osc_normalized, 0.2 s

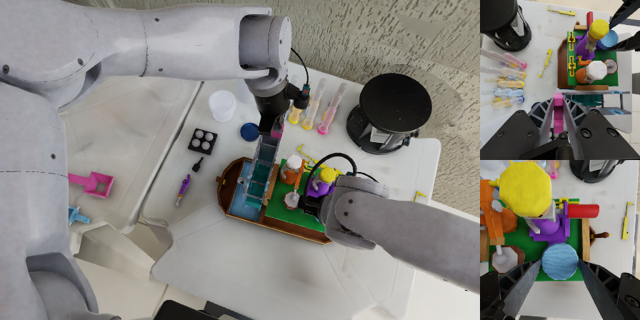R 334 -106 173, 25 0 -97, 3 -100 0, 54. L 466 54 240, 0 -26 -97, -100 -5 1, 14. Camera 100 12 897, 37 13 -92, 34 -94 0

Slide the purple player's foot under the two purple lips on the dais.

[0.017, 0.001, 0.004, 0.000, 0.000, 0.000, 0.70, 0.000, 0.000, 0.000, 0.000, 0.000, 0.000, 1.00]
